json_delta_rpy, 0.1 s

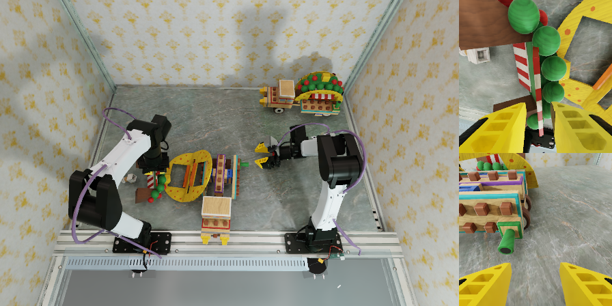R 331 -120 52, 5 95 -32, 100 -6 -2, 47. L 230 265 118, -5 15 -99, 15 -98 -16, 24. Camera -165 3 954, 49 -1 -87, 0 -100 1

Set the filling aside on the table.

{"right": {"grip": 0.49}, "left": {"position": {"x": -0.2, "y": 0.2, "z": -1.0}, "grip": 0.25}}
